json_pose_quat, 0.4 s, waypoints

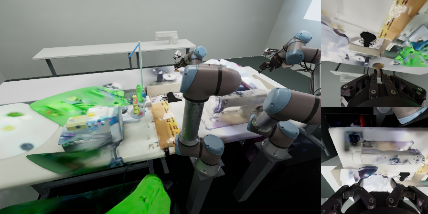R 372 -311 571, 47 -1 -88, 1 100 0, 87. L 657 257 539, 74 24 -62, -31 95 0, 13. Camera -459 662 1048, 77 -19 -61, -24 -97 0
{"right": {"position": [0.372, -0.311, 0.571], "rotation": [0.244, 0.004, 0.970, -0.003], "gripper": 0.087}, "left": {"position": [0.657, 0.257, 0.539], "rotation": [0.429, -0.143, 0.890, 0.067], "gripper": 0.013}}

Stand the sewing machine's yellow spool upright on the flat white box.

{"left": {"position": [0.758, 0.358, 0.469], "rotation": [0.386, -0.413, 0.800, 0.202], "gripper": 0.000}}
